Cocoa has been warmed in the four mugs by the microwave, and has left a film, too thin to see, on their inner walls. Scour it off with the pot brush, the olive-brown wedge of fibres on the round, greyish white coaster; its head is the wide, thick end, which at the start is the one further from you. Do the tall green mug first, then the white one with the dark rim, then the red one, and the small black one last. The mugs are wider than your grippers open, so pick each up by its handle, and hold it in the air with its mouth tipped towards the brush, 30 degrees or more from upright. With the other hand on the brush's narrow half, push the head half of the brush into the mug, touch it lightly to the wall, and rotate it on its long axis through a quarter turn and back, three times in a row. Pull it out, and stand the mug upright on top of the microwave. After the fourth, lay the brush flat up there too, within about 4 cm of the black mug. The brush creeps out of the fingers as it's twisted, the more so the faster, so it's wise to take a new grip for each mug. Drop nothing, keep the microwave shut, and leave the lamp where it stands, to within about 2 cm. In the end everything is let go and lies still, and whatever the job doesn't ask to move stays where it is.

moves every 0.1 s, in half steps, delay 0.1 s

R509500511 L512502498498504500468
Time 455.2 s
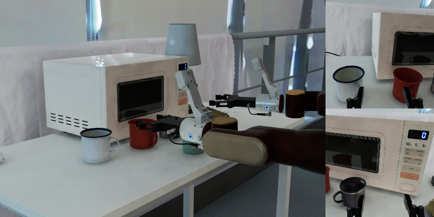C512 R543571607408503539539492592072e684561549 L489571535431504572572496569072e596560426

R516502520 L523504497496508499468
R532506536498498498500 L533506492492518497479
R541510544495496495500 L540506487490526497495
R546512552497498496500 L539502481488528498500
R544512548497498496500 L539504483488528498500
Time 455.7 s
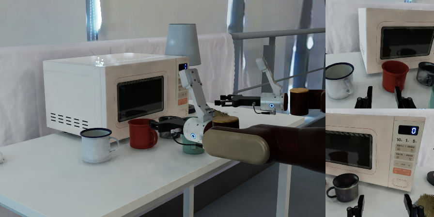C512 R549572614407505537536495593072e687559552 L497572534443509582582498558041e594556419

R546516548497498494500 L535500482488528498500
R546518548497498494500 L535502480488528498500
R546520548497498496500 L537500481488528498500
R544522548497496496500 L539504483488528498500
R542524552497496496500 L538504487488528498500
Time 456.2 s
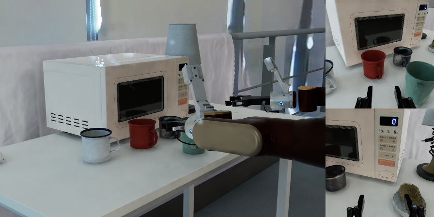C512 R560576626406510533533497594072e693556557 L508572530467519592594501534041e588549407

R539524554497498496500 L538508491488526498500
R533526555497498494500 L537510497490528499500
R528526550497498496500 L534514500490526497500
R518516535 L518510502492516499500
R508518529498500498500 L515508508494514499500
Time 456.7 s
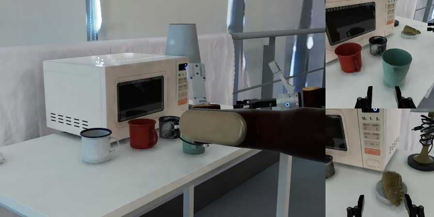C512 R568583638406515530531500595072e695554564 L518575529491528595600502509041e579543402

R505518527498498498500 L517512510494514499500
R505518527498498498500 L513510508494512499500
R501514522 L511510506496512498500
R500508516 L507506505498508500500
R497508510 L503506506498504500500
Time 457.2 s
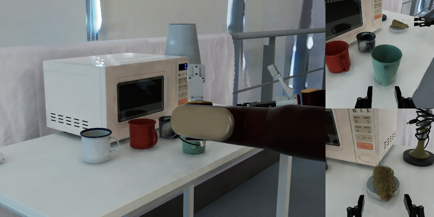C512 R569586643406516529529501596072e693554567 L521577531501532595600501499041e574542403

R493510505498498498500 L505506509498506500500
R489510505 L505508511498506500500
R489508507 L503510510496504499500
R491510505 L505510509496506499500
R494508503 L503504506
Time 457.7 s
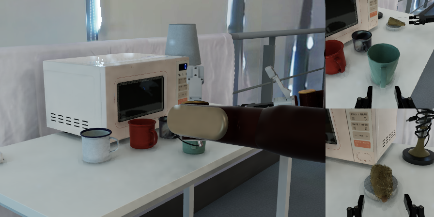C512 R568588645406517528529501596072e690554569 L522579533505534594600500495041e571543404

R496504499
hold
R499502496
R499502496
hold
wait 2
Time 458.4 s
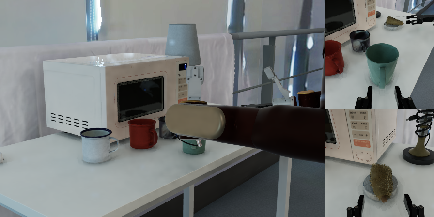C512 R567589645406517528529501596072e689555570 L522579534506534594600500493041e570543406

hold
R486506502500504500500 L500504514
R471510502500508500500 L501508526
R463510503498506500500 L502506534
R467508506498504500500 L502506534
R473506509500506500500 L502504529
R477506507 L501504522
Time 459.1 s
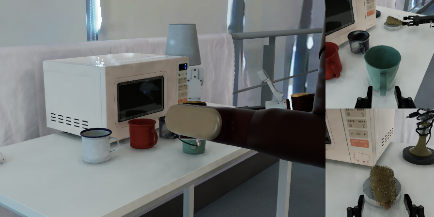C512 R560592646407518533533501594072e684556569 L523581540507535594600500493041e568546410

R488504502 L500502514
R491500507 L500502512
R489502507 L500504512
R485502508 L500504514
R485502508 L500504514
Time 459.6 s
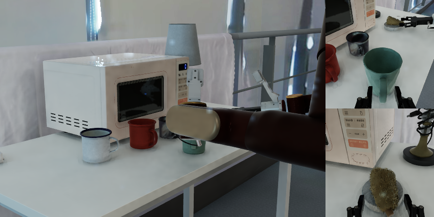C512 R557593647407518533534502594072e680557570 L523582544507535594600500493041e567548412

R491500505 L499502510
R494498503 L499500508
R493500505 L499500508
R496500503500500500460 L501500506502498500460
R500500502500500500460 L500500502502498500460
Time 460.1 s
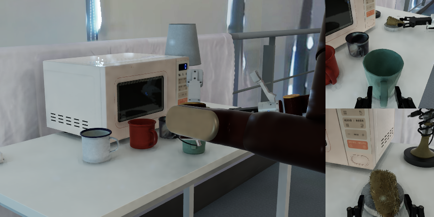C512 R555593648407518533534502594066e678557571 L523583546506535594600500493034e567549414

R500500502500500500460 L502500500500500500473
R500500502500502500460 L502500500500500500488
R500500502500502500461 L502500500500500500488
R500500500500500500461 L500500500500500500488
R500500500500500500461
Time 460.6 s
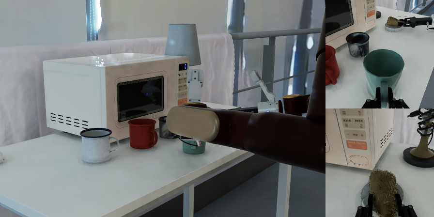C512 R555593648408518534535502594040e678557571 L523583546506534594600501493012e567549414

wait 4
R499482490 L498480502499500504490
R499464478500498500490 L496460503501500508490
R497448463502494500490 L489454505502498518490
R498444455502490500490 L489464505501498524490
R498450455500490500490 L493470505501498522490
R499452458500490500490 L491470505501498524490
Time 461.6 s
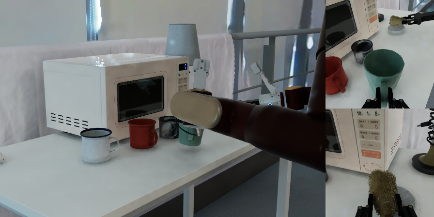C512 R553583638406519528529502596040e684557569 L521575547499535594599516495012e566547412

R498448453502490500490 L491470505500498528490
R497454457502490498490 L493474505501498524490
R497452457500490498490 L495476507501500522490
R498448453500490500490 L493474509501500526490
R497452457502492500490 L493474509501498524490
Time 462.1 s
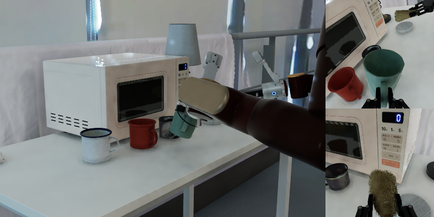C512 R553572628404520521521501598040e689555569 L519570548490535593593536497012e566546411

R497454457502490500490 L493472511503498523490
R496448453502488500490 L490474513503500527490
R497452457502490498490 L490476513501500524490
R496452455500490498490 L490474515501498526490
R495450449500490500490 L488472519500498530490
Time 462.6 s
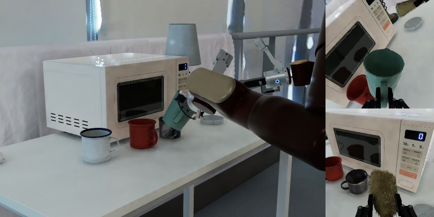C512 R552561616403522512512501599040e692553569 L516565550481531593583556498012e565546411

R496462465502494502490 L494478515501500520490
R495476461502494500490 L492478517501498522490
R491482448500490498490 L487476523502498533490
R486478438500488498490 L490472531501498536490
R482480439500490500490 L492476533501498536490
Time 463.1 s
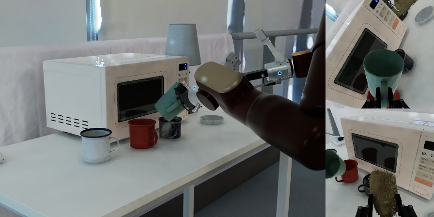C512 R550554604403523505505500600040e693553570 L513559555471525593565576500012e562546413

R477482441502490500490 L493478535502498534490
R477486445500490500490 L494484533502498533490
R483486463500494500490 L497490522501498520490
R481490473500494500490 L500494518500498514490
R479492473500494500490 L497492520500498518490
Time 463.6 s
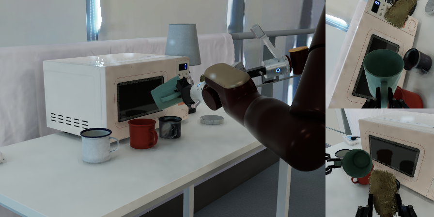C512 R545552591403524498498500600040e690554570 L511556562464516592542591501012e560549418

R479494475 L497492520502500518490
R482494480500496500490 L498494516502500514490
R490494487 L498496512501500508490
R489498493 L500496512501500506490
R487502494 L500496512501498508490
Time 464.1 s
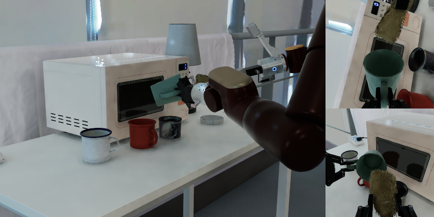C512 R541551586403524494494500600040e686555572 L511555566461511592530595502012e559550422

R485500494500498500490 L502498514501498508490
R486500496 L502498516501500508490
R486500496 L500496516501500508490
R490500497 L499496510
R494500497 L499496504
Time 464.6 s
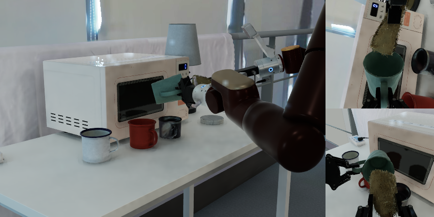C512 R538551585403525493493500600040e683556572 L512556569460508591524597502012e559551424

L498496502
L498496502
L498494502
L498494502
L500496500
hold
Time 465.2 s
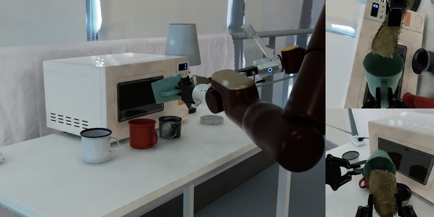C512 R538551585403525493493500600040e682556572 L511555569460508591524597502012e559551425

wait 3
R485504494
R471508488
R455512488
R448512493
R464506497
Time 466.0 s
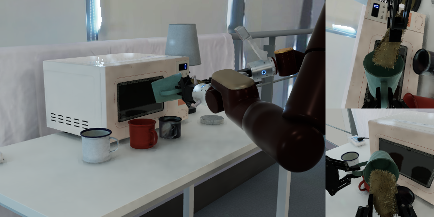C512 R531553583403525494494500600039e677557572 L512555569460508591524597502012e559551425

R470504500
R469506502
R470506500
R480504501
R485502504
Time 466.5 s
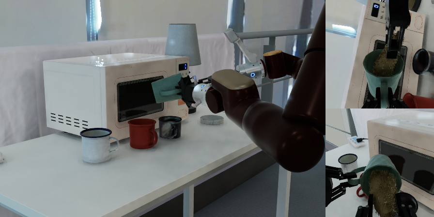C512 R523555583403525494493500600039e669558572 L512555569460508591524597502012e559551425

R485502506
R485502504
R488502502
R490502503
R491502505
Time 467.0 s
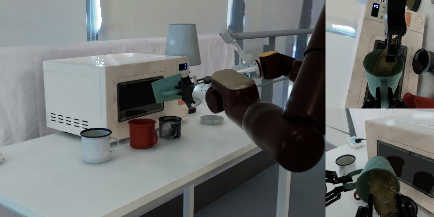C512 R520556585403525494494500600039e666558573 L512555569460508591524597502012e559551424

R493502509
R497502508
R499502506
R499502506
R501502506
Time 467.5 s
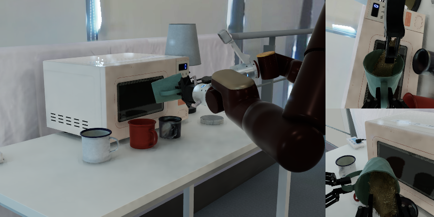C512 R519556585403524493493500600039e664558572 L512555569460508591524597502012e559551425

R501502506
R501502506
R501500506
R501500504
R501500504
R501500504
R501500504
R499500504480504499490 L498498504
R499500504458510497490 L497496508
R499502504434518495490 L496492514
R500500502416524495490 L496488516
R502502500408524494490 L494488515
R500500502404524496490e439504393 L494490515
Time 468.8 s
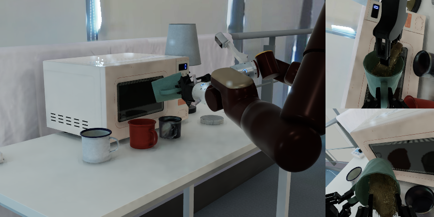C512 R519556585403525493507552585039e657562558 L511554571461508592524597502012e558552427

R500498502404526496490e441494408 L496494518
R500500500406524494490 L498496518
R498500498408524494490 L498498516
R498502498408524494490 L498502516
R499502492424518494490e510502503 L498502512
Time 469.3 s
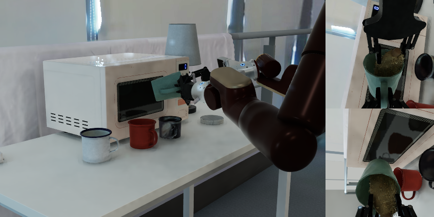C512 R519556587403524494523597511039e648562542 L511555575460508591524597502012e558553430

R497502490446510497490e509502505 L499500510
R497500490496498499490 L498494504
R497500492536490503490 L498492498
R499498492566482505490e557504592 L497488494
R499498492584476505490e565496617 L497486490
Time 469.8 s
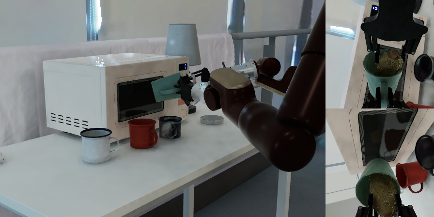C512 R519556587403524494524597500039e652562548 L511555576460508591524597502012e558553431

R499500490594474504490 L498490486
R500500488594474506490 L496492485
R500500488594474506490 L496494485
R499500492594474506490 L498496484
R499500492592474504490 L498498486
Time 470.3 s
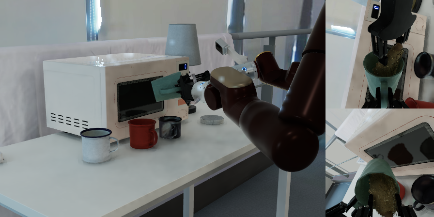C512 R519556586403523494510562578039e665558574 L511554572461508591524597502012e558552428

R501500494590476504490 L500502486
R499498496572482505490 L499502490
R499500496556486503490 L497504492
R500500498508496499490 L496500498
R500500498464508497490 L496496501
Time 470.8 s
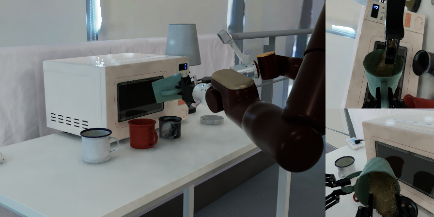C512 R519556586403524493494505600039e668550588 L512555570461508592524597502012e559552426

R498500498434518497490 L495492507
R500502498416522495490 L493488511
R500504498408522494490 L494490513
R500504500406524494490 L494492515
R500504498406524494490e460538386 L496494518
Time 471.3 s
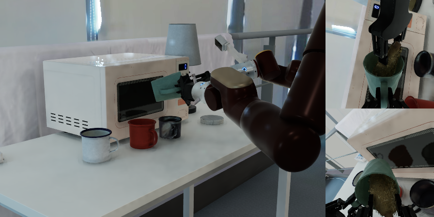C512 R519556586403524493511566574039e664557575 L511554572460508591524597502012e558552427

R501500496406524496490e458528392 L496496518
R500500498444514499490 L498496512
R498500498448514497490 L499498510
R499500496420520496490 L498502512
R497498492426518496490e488502468 L498500512
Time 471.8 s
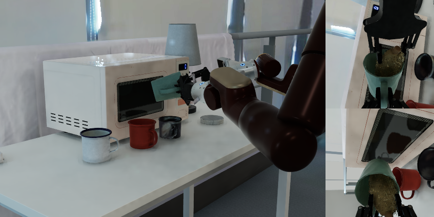C512 R519556586403525494524596511039e656563555 L511555575460508591524597502012e558553430

R499498496444514499490e506500501 L501500510
R499500492476504499490 L499498506
R497498490 L498496504
R497496490 L498496502
R497496490 L500496502
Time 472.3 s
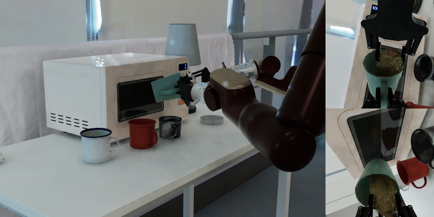C512 R519556587403524494525594478039e655563551 L511555576460508591524597502012e558554432

R497496490 L500496502
R497496490 L500496502
R497496492 L500496502
R499498494 L500496502
L500496502
hold
R498500498520494501490 L500496498
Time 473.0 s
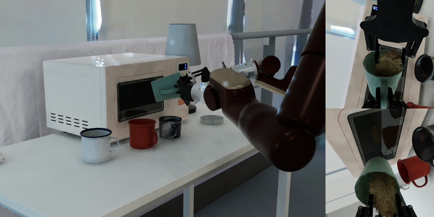C512 R519556586403524493525594478039e656563553 L511555576460508591524597502012e558554432

R498502498542490503490 L499494496
R500502502568484505490e540490582 L499492492
R502504500584478503490e544482598 L498492486
R504506501595476502490 L498496484
R500502498594476504490 L498496482
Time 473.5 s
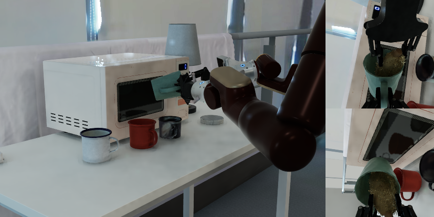C512 R519556586403523494520592534039e662560566 L511554575460508591524597502012e558553430

R502502500594476504490 L498500482
R502500502594476506490 L500502482
R502500502592476506490 L500506484
R501500504592476504490 L502510484
R499498504574482504490 L502510488
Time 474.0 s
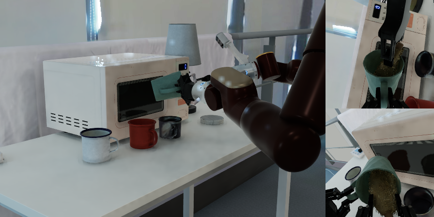C512 R519556585403524493501532595039e668552586 L511554571460507591524597503012e558552427

R499496504556486503490 L501510490
R499496504508498501490 L499506496
R499494506464510497490 L498502500
R499494506434518495490 L498498504
R499494508418522495490 L495496509
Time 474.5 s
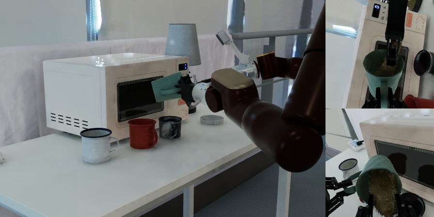C512 R519557585404525492498523597039e668549589 L511554570460507591524597503012e559552426

R499496508410526496490e482554409 L496496512
R501500510408526494490e475552398 L496500514
R503502510406526494490 L498502514
R502500512406526494490 L498504514
R501502508408526494490 L500506514
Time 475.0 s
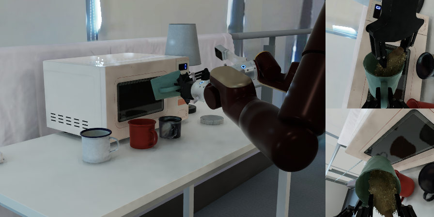C512 R519555585403524492518588545039e662560568 L511553574460507591524597502012e558553429

R501504508410524494490 L500506514
R501504504426520494490e487504464 L501506510
R501506506444516495490e501500494 L501504506
R502506502496500498490 L500502500
R502504500538490501490 L498496498
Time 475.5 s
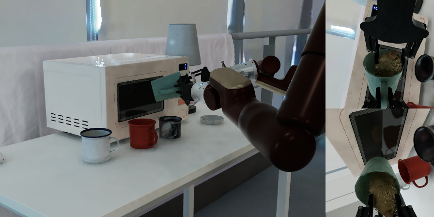C512 R519555585403523493524595481038e657562556 L511555576460508591524597502012e558554431

R502504502568484503490 L499494492
R502502502586480505490e535480585 L498490486
R502502500592476506490e534472593 L498494484
R502502498594474504490 L498498484
R500502500594476504490 L500502482
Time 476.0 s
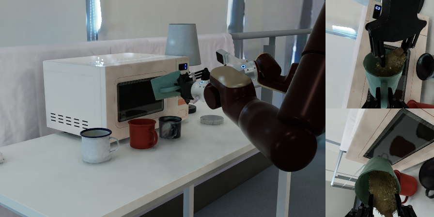C512 R519556586403523493517585550038e664558572 L511553574460508591524597502012e558553430

R500500500592476506490 L500502482
R500500502554486503490 L500504488
R501498504554488503490 L500506488
R499496504580482506490 L500508486
R501496504572482503490 L502510488
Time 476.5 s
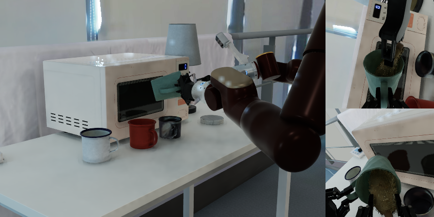C512 R519556585403524493501532595038e668551587 L511554571460507591524597503012e559552427

R499496504556486503490 L501510490
R499494506530492502490 L501510494
R499496504506498501490 L501508496
R499496504 L501508496
R499496504 L501508496
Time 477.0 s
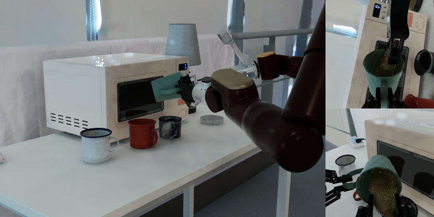C512 R519556585403524493493500600038e669545594 L511554570460507591524597503012e559552426

R499496504 L501506496
R499496504 L500506498
R499496504 L500506498
R499496504 L500504498
R499496504
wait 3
R513500492
R528498484
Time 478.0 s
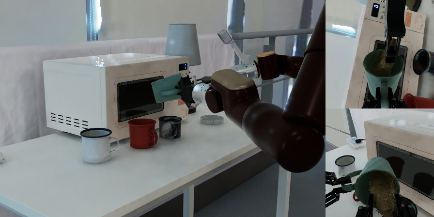C512 R519556586403524493493500600038e670544595 L511555570460508591524597502012e559552425

R550494486
R564488492
R571484499
R571484497
R554498515502502500490 L498478502500498498490
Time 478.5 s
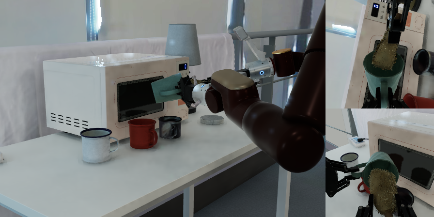C512 R533553585403524493493500600038e682541596 L511555570460508591524597502012e559552425

R537514529502504500490 L498456502501498496490
R526522534500506498490 L493428505507494489490
R520524535498506498490 L487420506512488481490
R513518526500504500490 L491430507512490483490
R513520528500506500490 L489434509512492481490
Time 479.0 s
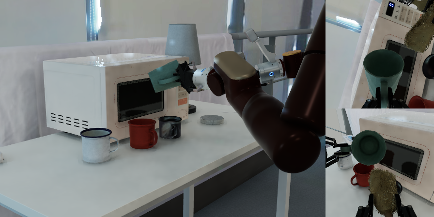C512 R541555592403523497497499600038e691536596 L510543570456509589534594507012e559553429

R512520532500506500490 L481430510513488477490
R511520528500506500490 L483434510510490483490
R511518528500506500490 L482436514512490483490
R512522532500506500490 L474434517513488479490
R511518528 L480440516510492483490
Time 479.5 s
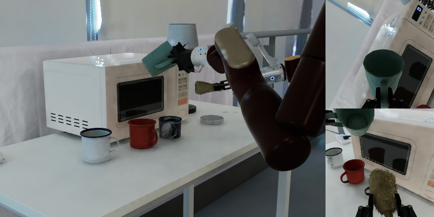C512 R543559600403522503503499600038e693535596 L505529572449511585550584519012e559556440

R511520526500506500490 L473440519512490483490
R512520532500508502490e507508489 L465440524513488477490
R511522528 L471448520510490483490
R511522528498504500490 L465450522510490483490
R510520534500506500490 L458454529511490477490
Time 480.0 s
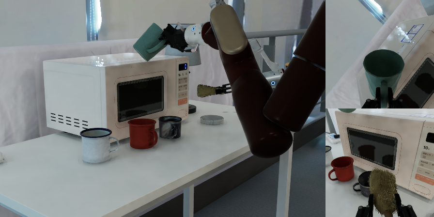C512 R546563608403521508508499600038e695535594 L498517577443512582562572532012e556556456

R509518525 L465458524510492485490
R509520527500506500490 L465466524508490485490
R511524538500508502490 L456470531509488479490
R512530544500510502490 L449464538513488479490
R513530542500510500490 L445470535513488477490
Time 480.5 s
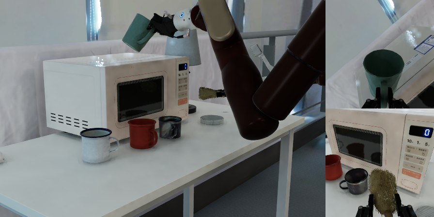C512 R548568617403520514514499599038e695536594 L488508584439516577570557543012e553551474

R513530542498508500490 L447480537511488477490
R512528544500508502490 L445482537511488477490
R512528544500508502490 L446490539511490477490
R511528542500508500490 L444492539511488477490
R510528544500510500490 L446498541511488477490e488452549
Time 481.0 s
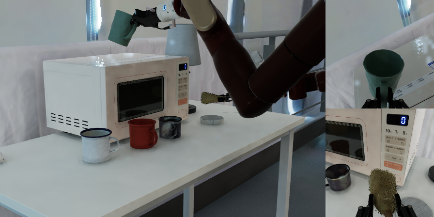C512 R551574629404519521521499598038e695538592 L474505593435522572574536556012e554542491

R509528541500508502490 L448500542511488477490e481448540
R509532541500508502490 L443508535509488479490
R509534541500510500490 L448508540509490477490
R507534537500508500490 L448516540511490477490
R508534533500508502490 L451516536511490479490
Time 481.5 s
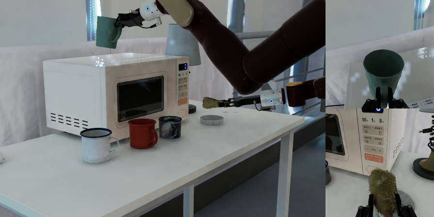C512 R554582641406518529529499596038e692540591 L460507603433529568573514567012e551530502

R504526517e487516488 L471514520504492486490
R501526508 L480512518503494492490
R502524514 L481516520505496493490e482476500
R504524517500502500490 L482522518503498492490e480476497
R501520508 L480514512501496496490
